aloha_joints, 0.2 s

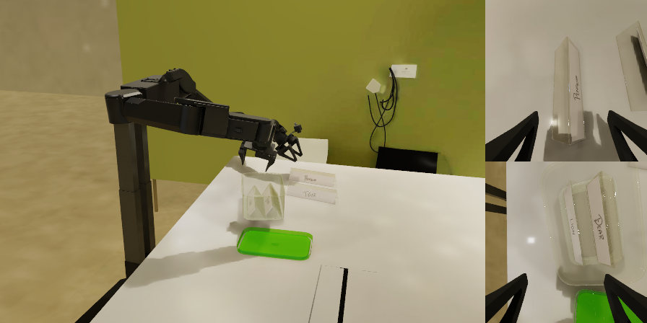R joints -95 27 109 -65 -105 64 72, 470 -114 196, -27 24 -93, 96 17 -23, 83. L joints 32 -42 -37 101 45 31 -57, 529 282 105, 72 -5 -69, -6 -100 1, 75. Camera 992 -1666 807, -32 88 -34, 94 34 0
[0.553, -0.727, -0.639, 1.764, 0.782, 0.542, -0.997, 0.75, -1.662, 0.465, 1.901, -1.142, -1.839, 1.116, 1.250, 0.83]

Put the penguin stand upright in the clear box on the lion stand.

[0.539, -0.729, -0.645, 1.748, 0.782, 0.540, -0.994, 0.75, -1.685, 0.463, 1.923, -1.133, -1.832, 1.131, 1.243, 0.83]
